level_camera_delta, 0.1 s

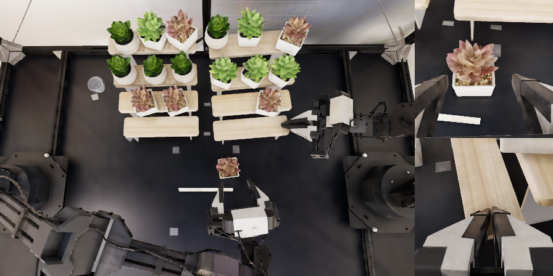R 205 646 172, -86 49 11, 14 1 99, 0. L 67 616 17, -9 52 85, 99 -2 11, 57. Camera 713, 0 98 21, 100 0 0

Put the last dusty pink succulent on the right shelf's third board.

R502506498499499498500 L494507496502499502501
